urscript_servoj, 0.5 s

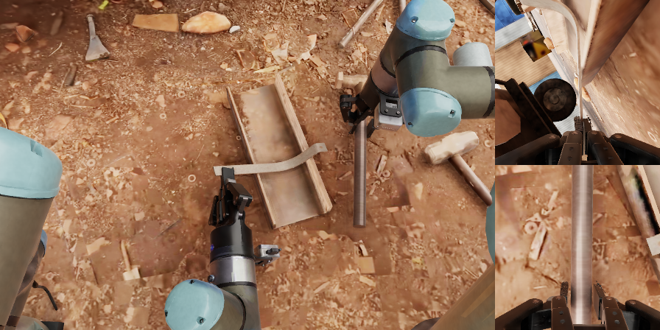R joints 91 -76 122 -134 -84 7, 458 -230 41, -5 11 -99, 9 99 11, 31. L joints -10 -64 132 -92 -18 -216, 333 40 78, 99 11 -13, -16 49 -86, 4. Camera 14 -23 867, 40 3 -92, 3 -100 -2
servoj([1.5855, -1.3277, 2.1289, -2.3360, -1.4658, 0.1163]) # right
rq_move(166) # right
servoj([-0.1705, -1.1153, 2.3034, -1.6142, -0.3080, -3.7662]) # left
rq_move(245) # left

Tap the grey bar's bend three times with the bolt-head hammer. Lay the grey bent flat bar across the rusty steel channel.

servoj([1.5948, -1.3138, 2.1432, -2.3814, -1.4821, 0.1378]) # right
rq_move(254) # right
rq_move(255) # left
